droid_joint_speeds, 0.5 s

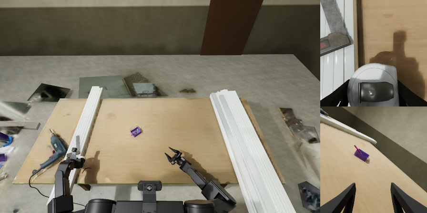R joints -19 33 46 -85 -3 3 -21, 464 -96 110, 67 75 4, 62 -58 53, 49. L joints 1 -46 18 76 45 -25 -59, 401 549 91, 58 -4 -82, -5 -100 1, 59. Camera -101 -49 1250, 66 1 -75, 0 -100 -1

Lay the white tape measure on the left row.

[0.00, 0.00, 0.00, 0.00, 0.00, 0.00, 0.00, 0.50, 0.07, -0.13, 0.02, -0.38, -0.01, -0.08, 0.14, 0.82]
